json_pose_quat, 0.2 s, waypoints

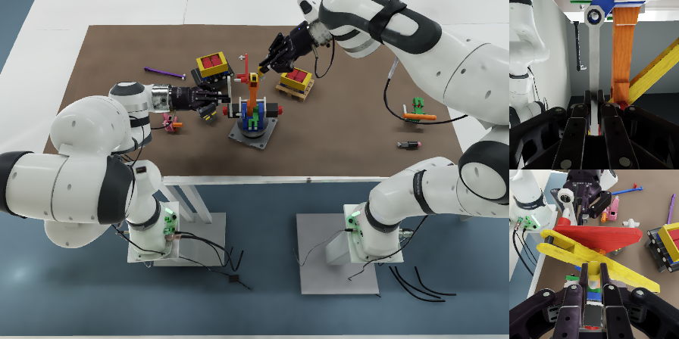R 339 -5 337, -9 76 -64, 99 12 0, 15. L 291 112 253, 5 -100 -4, 100 5 2, 9. Camera -294 6 982, 42 2 -91, 1 -100 -2
{"right": {"position": [0.339, -0.005, 0.337], "rotation": [0.314, -0.600, -0.680, -0.281], "gripper": 0.015}, "left": {"position": [0.291, 0.112, 0.253], "rotation": [0.506, 0.504, 0.516, -0.472], "gripper": 0.009}}

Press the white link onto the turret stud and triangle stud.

{"right": {"rotation": [0.316, -0.601, -0.680, -0.276], "gripper": 0.000}, "left": {"position": [0.294, 0.103, 0.248], "rotation": [0.503, 0.503, 0.515, -0.479], "gripper": 0.000}}
